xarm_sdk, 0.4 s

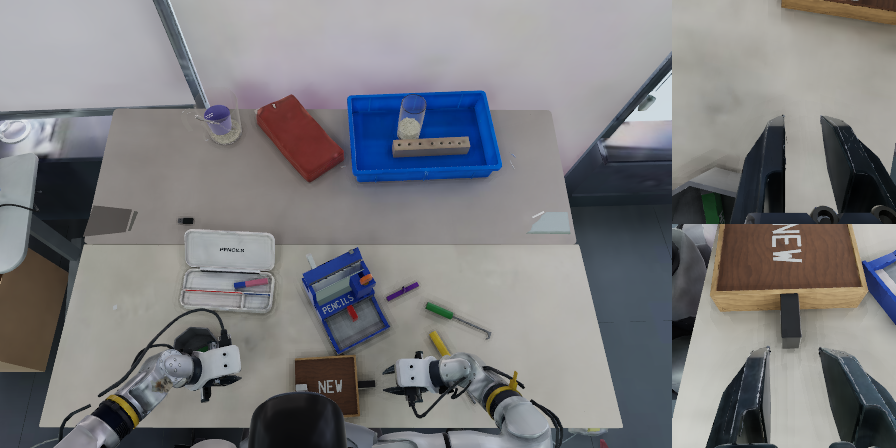R 136 -155 49, 0 79 -62, 100 -1 -1, 26. L 171 141 77, 5 -55 -83, -99 -13 2, 19. Camera 36 -45 1039, 42 -3 -91, -7 -100 0
right.set_servo_cartesian([136.4, -154.7, 49.0, -179.1, -52.0, 88.7])
right.set_gripper_position(269)
left.set_servo_cartesian([171.4, 140.9, 77.1, 178.5, -33.8, -81.7])
left.set_gripper_position(198)

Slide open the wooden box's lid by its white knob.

right.set_servo_cartesian([136.7, -154.7, 48.9, -179.2, -52.0, 88.7])
right.set_gripper_position(265)
left.set_servo_cartesian([136.5, 54.7, 67.4, 179.5, -50.7, -90.3])
left.set_gripper_position(200)
